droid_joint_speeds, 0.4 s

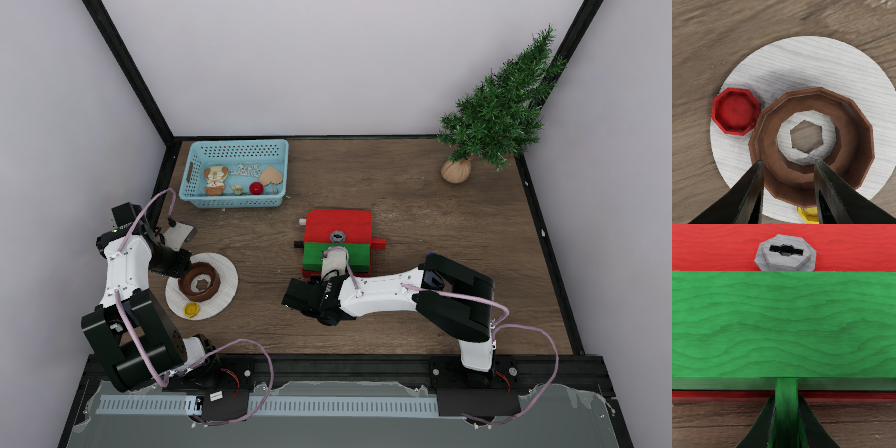R joints 73 109 65 -31 48 68, 229 13 64, 76 -6 -65, -6 -100 2, 10. L joints 27 76 52 -54 12 43, 239 389 103, 27 -9 -96, -30 -95 0, 26. Camera -168 -8 952, 52 2 -85, 0 -100 -2

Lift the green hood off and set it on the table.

[-0.01, -0.12, 0.04, -0.14, 0.00, -0.02, 1.00, -0.17, -0.31, -0.22, 0.18, 0.47, 0.18, 0.71]
